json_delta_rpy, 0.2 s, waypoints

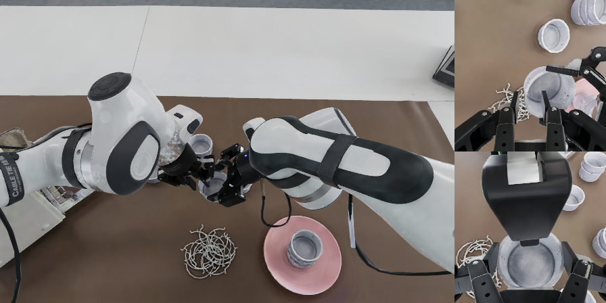R 486 43 159, 1 71 -71, 100 -3 -1, 76. L 484 70 168, 3 -33 -94, 6 -94 33, 32. Camera 151 16 792, 56 -2 -83, 0 -100 2

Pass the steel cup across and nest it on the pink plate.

{"right": {"position": {"x": -1.8, "y": -1.0, "z": 4.1}, "rotation": {"roll": 0.1, "pitch": -0.2, "yaw": 0.1}, "grip": 0.40}, "left": {"position": {"x": -1.9, "y": 2.0, "z": -1.0}, "rotation": {"roll": 0.2, "pitch": 0.2, "yaw": 0.1}}}
